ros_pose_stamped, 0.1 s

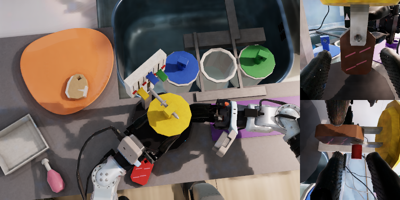R 294 -77 109, 37 92 -10, 4 9 100, 31. L 285 -20 86, 44 -89 8, -90 -44 0, 64. Camera 163 45 803, 25 -7 -97, -28 -96 0
right_pose: {position: {x: 0.2943, y: -0.0767, z: 0.1091}, orientation: {x: 0.143, y: 0.727, z: 0.659, w: 0.127}}
right_gripper: {position: 0.0306}
left_pose: {position: {x: 0.2849, y: -0.0201, z: 0.0856}, orientation: {x: 0.577, y: -0.356, z: 0.624, w: 0.388}}
left_gripper: {position: 0.0644}

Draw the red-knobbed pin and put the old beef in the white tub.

right_pose: {position: {x: 0.2946, y: -0.0669, z: 0.1106}, orientation: {x: 0.136, y: 0.725, z: 0.664, w: 0.121}}
right_gripper: {position: 0.0297}
left_pose: {position: {x: 0.2886, y: -0.0302, z: 0.0857}, orientation: {x: 0.577, y: -0.357, z: 0.622, w: 0.389}}
left_gripper: {position: 0.0643}
